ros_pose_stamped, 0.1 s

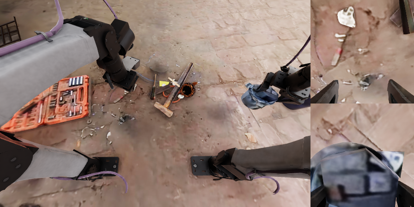R 261 -457 148, 6 -5 -100, -58 -82 1, 73. L 306 117 145, 9 -3 -100, -41 -91 -1, 54. Camera 60 -1 554, 38 0 -92, -1 -100 0
right_pose: {position: {x: 0.2608, y: -0.4571, z: 0.1481}, orientation: {x: 0.952, y: -0.302, z: 0.035, w: 0.017}}
right_gripper: {position: 0.0726}
left_pose: {position: {x: 0.3064, y: 0.1168, z: 0.1453}, orientation: {x: 0.976, y: -0.212, z: 0.048, w: 0.005}}
left_gripper: {position: 0.0538}

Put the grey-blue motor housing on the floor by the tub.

right_pose: {position: {x: 0.2581, y: -0.4873, z: 0.1454}, orientation: {x: 0.937, y: -0.343, z: 0.064, w: 0.028}}
right_gripper: {position: 0.0314}
left_pose: {position: {x: 0.3103, y: 0.0774, z: 0.1355}, orientation: {x: 0.977, y: -0.209, z: 0.043, w: 0.001}}
left_gripper: {position: 0.0547}
